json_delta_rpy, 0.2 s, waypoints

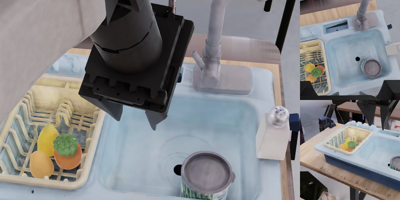R 319 -101 202, 41 -11 -91, -22 -98 2, 39. Camera -9 -156 603, 66 8 -75, 12 -99 0

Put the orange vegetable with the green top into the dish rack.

{"arm": {"position": {"x": 1.6, "y": 2.8, "z": 1.0}, "rotation": {"roll": 1.0, "pitch": 0.0, "yaw": 1.4}}}
